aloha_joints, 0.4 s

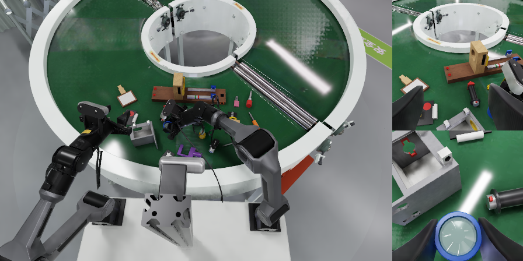R joints 40 117 -80 51 36 -70, 328 92 69, 12 66 -74, 96 -27 -9, 40. L joints -17 41 -42 3 28 -3, 254 224 284, 89 -25 -37, -27 -96 1, 64. Camera -145 -39 921, 47 1 -88, 4 -100 1
[-0.295, 0.720, -0.734, 0.044, 0.485, -0.050, 0.65, 0.691, 2.044, -1.402, 0.897, 0.630, -1.226, 0.40]

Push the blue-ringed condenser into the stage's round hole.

[-0.295, 0.720, -0.734, 0.044, 0.485, -0.050, 0.64, 0.646, 1.998, -1.345, 0.983, 0.638, -1.120, 0.00]
